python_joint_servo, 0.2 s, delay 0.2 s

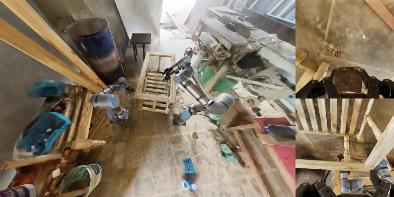R joints -50 -74 -96 -73 118 137, 362 -166 657, -1 61 -79, -100 0 1, 87. L joints -88 -86 -132 -45 81 -116, 417 298 284, 12 -15 -98, 89 46 4, 62. Camera -329 -19 1390, 49 2 -87, 3 -100 -1
right.servo_j([-0.868, -1.299, -1.678, -1.278, 2.057, 2.385])
right.gripper.move(0.087)
left.servo_j([-1.538, -1.505, -2.300, -0.788, 1.413, -2.032])
left.gripper.move(0.062)

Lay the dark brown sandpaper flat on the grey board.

right.gripper.move(0.088)
left.servo_j([-1.536, -1.441, -2.236, -0.910, 1.418, -1.999])
left.gripper.move(0.052)
